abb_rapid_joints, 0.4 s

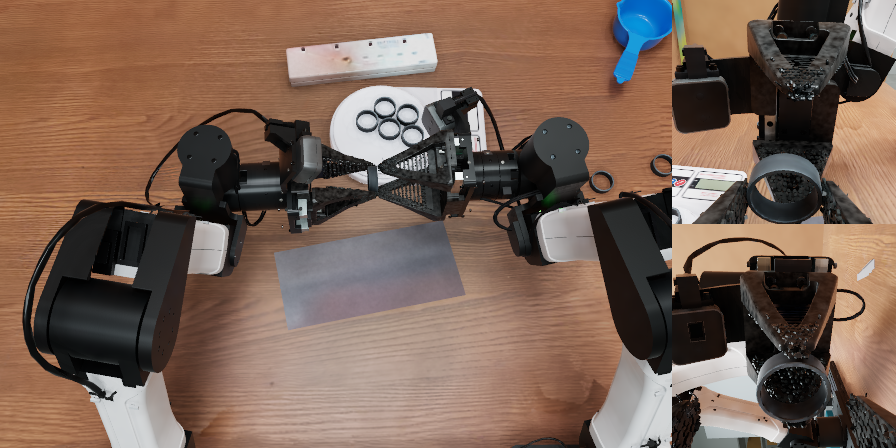R joints 13 114 43 77 -80 96, 330 -6 175, -2 100 0, -1 0 -100, 61. L joints -11 115 42 69 77 0, 334 18 163, 3 -100 -1, -100 -3 4, 31. Camera 21 46 901, 33 1 -94, -2 -100 -1
T_ROB_R: MoveAbsJ [12.5,113.7,42.8,76.8,-79.6,95.8], vmax, fine, tool0;
T_ROB_R: g_MoveTo 61.1;
T_ROB_L: MoveAbsJ [-10.7,115.0,42.3,69.4,77.4,0.5], vmax, fine, tool0;
T_ROB_L: g_MoveTo 30.5;

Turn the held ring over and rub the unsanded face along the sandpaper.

T_ROB_R: MoveAbsJ [12.9,113.5,42.6,76.4,-78.0,95.8], vmax, fine, tool0;
T_ROB_R: g_MoveTo 62.0;
T_ROB_L: MoveAbsJ [-10.4,115.2,43.6,71.0,79.2,-0.1], vmax, fine, tool0;
T_ROB_L: g_MoveTo 0.0;
